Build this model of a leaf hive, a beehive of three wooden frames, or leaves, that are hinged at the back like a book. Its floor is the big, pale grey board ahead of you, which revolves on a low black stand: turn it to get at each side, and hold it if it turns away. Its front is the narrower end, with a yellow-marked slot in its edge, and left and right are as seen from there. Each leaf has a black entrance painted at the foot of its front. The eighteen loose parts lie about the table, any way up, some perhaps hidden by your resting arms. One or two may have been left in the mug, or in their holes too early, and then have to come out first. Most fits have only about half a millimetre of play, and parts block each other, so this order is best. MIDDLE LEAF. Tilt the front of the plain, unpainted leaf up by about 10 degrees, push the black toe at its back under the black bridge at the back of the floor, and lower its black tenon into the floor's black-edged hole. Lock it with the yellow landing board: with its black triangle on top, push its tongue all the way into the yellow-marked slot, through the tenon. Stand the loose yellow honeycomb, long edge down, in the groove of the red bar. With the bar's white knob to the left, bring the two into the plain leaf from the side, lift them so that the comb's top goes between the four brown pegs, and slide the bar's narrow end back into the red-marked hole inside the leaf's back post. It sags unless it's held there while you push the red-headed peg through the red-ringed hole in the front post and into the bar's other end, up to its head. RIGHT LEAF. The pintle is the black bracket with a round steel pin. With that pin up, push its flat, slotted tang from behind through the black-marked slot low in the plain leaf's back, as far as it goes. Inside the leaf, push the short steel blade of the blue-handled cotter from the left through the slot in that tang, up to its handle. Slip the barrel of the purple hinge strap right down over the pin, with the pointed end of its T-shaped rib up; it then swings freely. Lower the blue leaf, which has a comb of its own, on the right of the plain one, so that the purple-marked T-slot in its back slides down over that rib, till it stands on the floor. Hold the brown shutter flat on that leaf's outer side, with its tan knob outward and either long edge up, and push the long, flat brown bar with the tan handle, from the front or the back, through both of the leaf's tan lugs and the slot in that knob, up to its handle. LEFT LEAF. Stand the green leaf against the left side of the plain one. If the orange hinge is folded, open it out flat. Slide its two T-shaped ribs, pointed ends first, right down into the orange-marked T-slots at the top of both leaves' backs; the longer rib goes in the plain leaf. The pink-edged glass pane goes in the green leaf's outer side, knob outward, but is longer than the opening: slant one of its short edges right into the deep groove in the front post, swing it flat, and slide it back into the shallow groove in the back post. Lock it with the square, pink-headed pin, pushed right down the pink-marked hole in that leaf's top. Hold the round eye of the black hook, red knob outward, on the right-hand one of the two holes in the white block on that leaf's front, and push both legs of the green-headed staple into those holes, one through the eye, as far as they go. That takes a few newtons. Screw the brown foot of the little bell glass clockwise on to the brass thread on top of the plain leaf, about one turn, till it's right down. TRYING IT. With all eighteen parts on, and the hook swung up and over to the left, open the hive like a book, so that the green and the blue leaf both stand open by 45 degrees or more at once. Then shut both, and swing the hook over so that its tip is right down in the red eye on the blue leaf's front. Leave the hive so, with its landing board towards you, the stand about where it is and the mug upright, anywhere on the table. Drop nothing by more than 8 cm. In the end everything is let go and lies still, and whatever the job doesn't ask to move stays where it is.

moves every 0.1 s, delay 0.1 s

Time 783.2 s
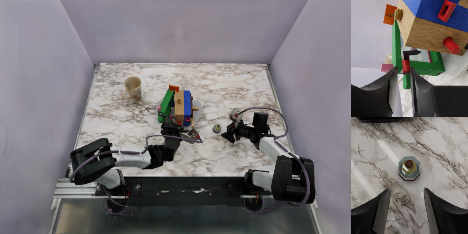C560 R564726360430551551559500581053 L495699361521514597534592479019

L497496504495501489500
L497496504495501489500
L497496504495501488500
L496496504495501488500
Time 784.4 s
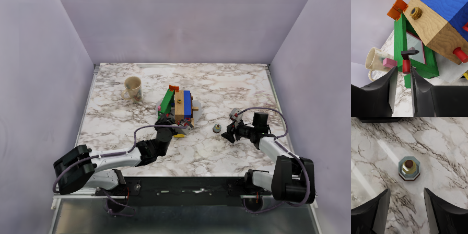C560 R564726360430551551559500581053 L491695363524516596564572472019

L496498504495502489500
L495499504495502489500
L495500503494502489500
L495500503494502489500
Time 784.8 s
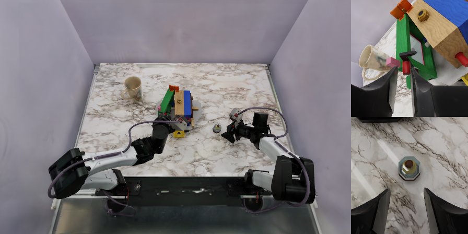C560 R564726360430551551559500581053 L489693364525516595572563470019

L496501503494502489500
L496501503494501489500
L498502502495502492500
L500502501496502495500
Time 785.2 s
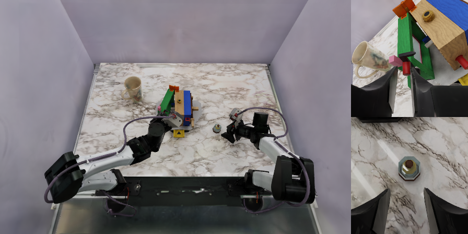C560 R564726360430551551559500581053 L487693364526518595578554468019

L501502501498502498500
L501502501
L501500502
L501500502
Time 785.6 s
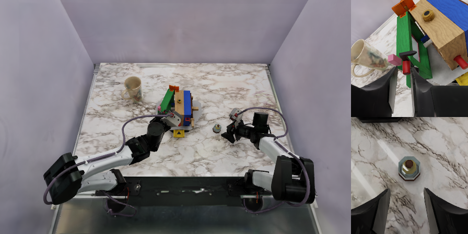C560 R564726360430551551559500581053 L488693364527518595579552467019

hold
hold
hold
hold
